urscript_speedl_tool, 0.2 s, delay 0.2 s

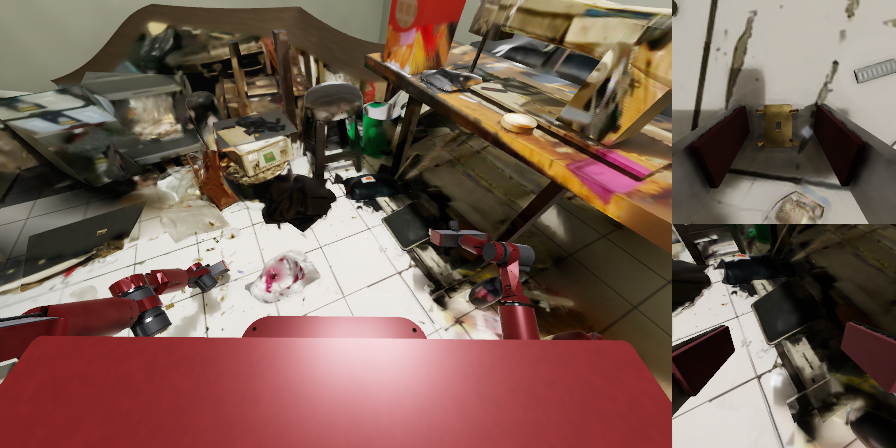R 429 730 528, 1 69 73, 100 0 -1, 92. L -577 1035 477, -21 92 32, 83 -1 56, 52. Base. Camera 1051, 0 79 61, 100 -1 0

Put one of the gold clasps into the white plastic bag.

speedl(in_tool([0.000, 0.000, 0.000, 0.00, 0.00, 0.00]), a=5) # right
rq_move(0) # right
speedl(in_tool([0.004, -0.015, 0.001, 0.03, 0.00, 0.00]), a=5) # left
rq_move(111) # left
set_base([0.000, 0.000, 0.00])
